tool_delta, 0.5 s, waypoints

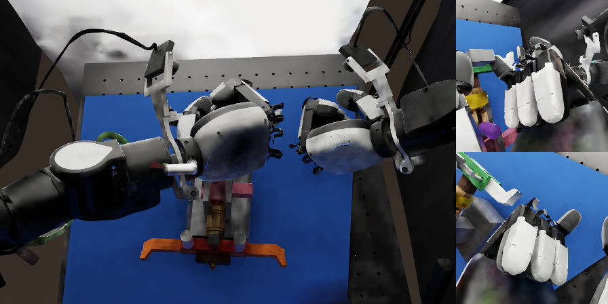R 157 615 393, 17 79 59, 82 -45 36, 24, tips 46 99 66, 49 48 71, 27 75 4, 40 74 -11, 54 71 -26. L -6 545 350, 1 85 52, 100 1 -3, 24, tips 30 -100 71, 28 -52 73, 13 -73 13, 26 -76 -3, 41 -77 -15. Camera 684, 0 89 46, 100 0 0

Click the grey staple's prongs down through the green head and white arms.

R500500500500500500506t500499500i500500500 L489499513499500500476t500500500i500500500m500500500
